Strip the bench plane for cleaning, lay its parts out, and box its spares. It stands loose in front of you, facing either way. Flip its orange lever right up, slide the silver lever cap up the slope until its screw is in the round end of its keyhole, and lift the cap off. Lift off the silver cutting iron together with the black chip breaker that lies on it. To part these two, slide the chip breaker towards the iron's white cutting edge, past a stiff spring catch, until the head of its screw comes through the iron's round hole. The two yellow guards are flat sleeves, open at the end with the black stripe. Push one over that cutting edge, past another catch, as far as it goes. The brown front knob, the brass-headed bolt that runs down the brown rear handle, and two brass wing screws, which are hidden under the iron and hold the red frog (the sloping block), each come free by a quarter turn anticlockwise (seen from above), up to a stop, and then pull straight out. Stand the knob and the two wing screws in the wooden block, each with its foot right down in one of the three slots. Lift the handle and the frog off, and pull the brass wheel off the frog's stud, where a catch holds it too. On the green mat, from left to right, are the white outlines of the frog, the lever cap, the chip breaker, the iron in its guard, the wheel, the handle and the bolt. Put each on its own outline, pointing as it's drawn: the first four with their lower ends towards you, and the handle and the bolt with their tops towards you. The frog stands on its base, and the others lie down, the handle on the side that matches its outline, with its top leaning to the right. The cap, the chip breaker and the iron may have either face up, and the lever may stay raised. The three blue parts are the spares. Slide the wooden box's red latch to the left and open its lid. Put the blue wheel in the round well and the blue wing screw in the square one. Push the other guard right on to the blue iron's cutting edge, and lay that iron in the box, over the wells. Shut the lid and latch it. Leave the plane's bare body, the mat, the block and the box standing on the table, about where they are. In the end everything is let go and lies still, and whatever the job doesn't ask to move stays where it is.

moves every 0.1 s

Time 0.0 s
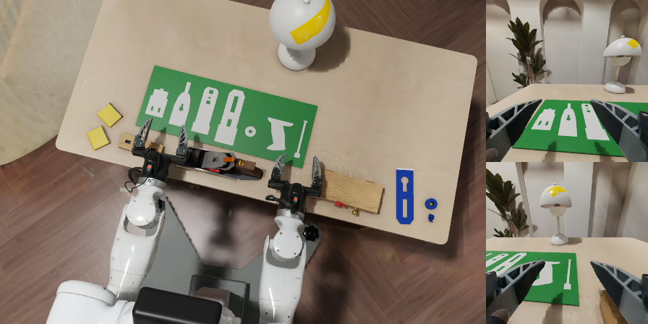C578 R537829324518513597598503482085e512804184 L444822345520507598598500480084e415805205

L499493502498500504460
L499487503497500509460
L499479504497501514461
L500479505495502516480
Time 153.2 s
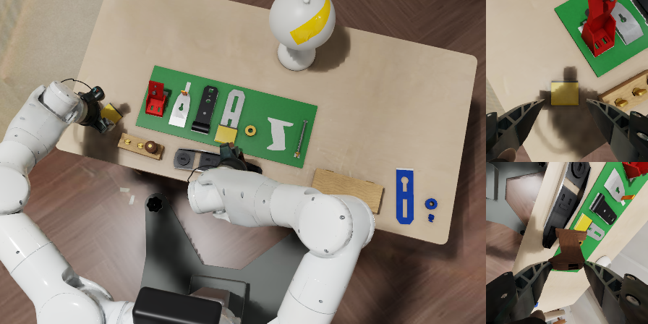C578 R496815316522586545479459589056e538709265 L394841356519596518569500428069e376732280

R510495505518557526490e504504500
R512495503519565529490
R516495501517564527490e506506501
R520497497514562525490
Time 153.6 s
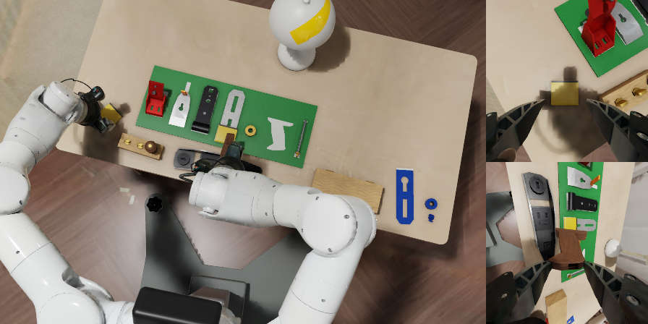C578 R493815318517586548532449580056e541711265 L394841356519596518569500428069e376732280

R531500504512550518490
R537507508509535512490e514509497
R530515513507515508490e518512496
R526518517508510509490
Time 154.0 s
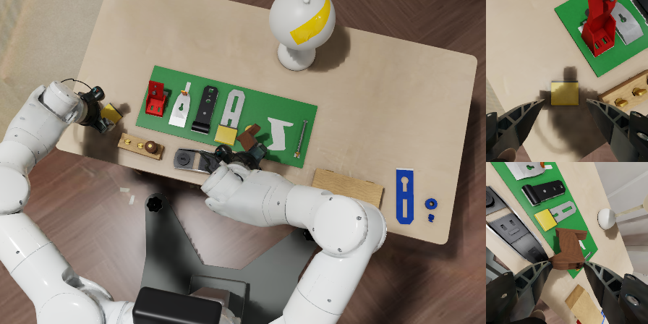C578 R505817323522583552570449551056e546715264 L394841356519596518569500428069e376732280

R519514510505507506490
R517513508505507506490
R517514512507509510490
R521518511507511511490
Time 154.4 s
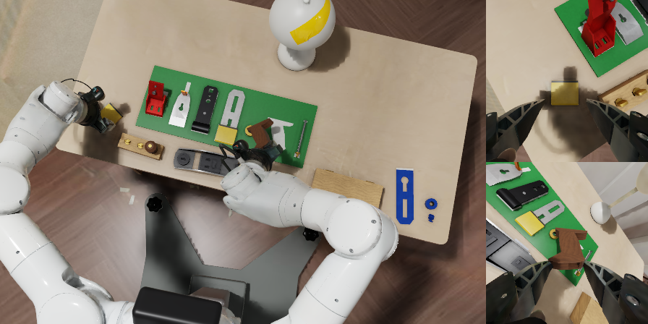C578 R512823328519580558581455537056e553721262 L394841356519596518569500428069e376732280

R518517511508510511490
R515516509508510512490
R515516507507510512490
R512515506507510512490
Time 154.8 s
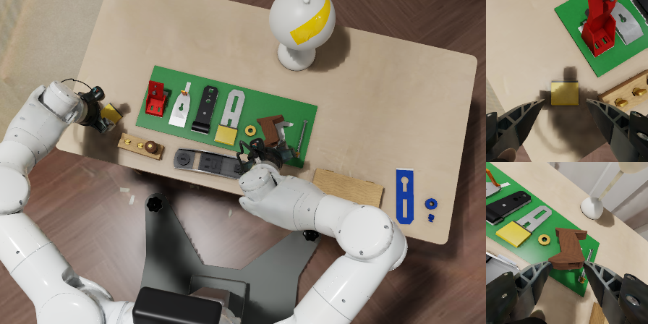C578 R517828332514575565592466519056e560729259 L394841356519596518569500428069e376732280

R511515505507510512490
R509514504507509513490e515524489
R508513505507509513490e514524488
R506514503507509513490
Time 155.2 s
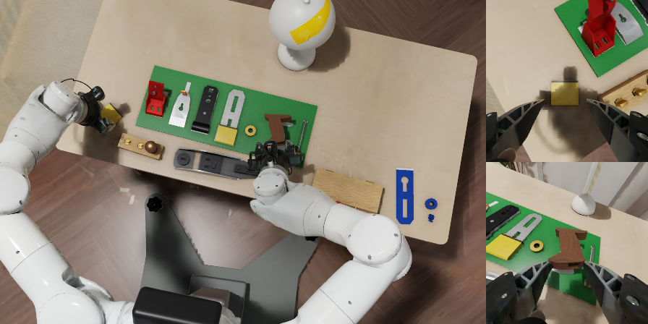C578 R521834335509569571598483504055e565737255 L394841356519596518569500428069e376732280

R504513503507508514490
R503513501506508513490
R503511501505507511490
R500514500502503506490
